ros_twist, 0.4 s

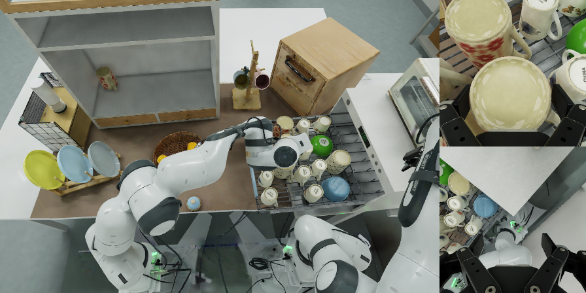R 137 -585 431, -1 0 -100, -73 -68 1, 88. L 420 -307 179, 57 -31 -76, -48 -88 0, 88. Camera -89 18 1090, 49 -2 -87, -5 -100 0

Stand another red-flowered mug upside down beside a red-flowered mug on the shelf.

right_twist: {linear: {x: 0.000, y: 0.000, z: 0.000}, angular: {x: 0.00, y: 0.00, z: 0.00}}
right_gripper: {position: 0.088}
left_twist: {linear: {x: 0.002, y: 0.000, z: -0.001}, angular: {x: 0.00, y: 0.00, z: 0.00}}
left_gripper: {position: 0.088}
